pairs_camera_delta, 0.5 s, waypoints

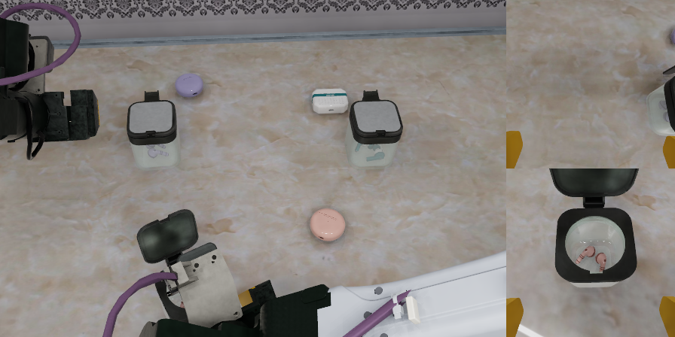R -53 172 622, -32 -5 95, 89 -37 28, 93. L -282 -73 763, -4 -10 99, 100 -5 4, 93. Camera 703, 0 -62 -78

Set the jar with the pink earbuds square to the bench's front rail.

R: position x=-8 y=+13 z=+38 rotation rx=-0.4 ry=+0.4 rz=-0.6 grip=+1 | L: position x=+1 y=+1 z=+0 rotation rx=-0.2 ry=-0.1 rz=+0.1
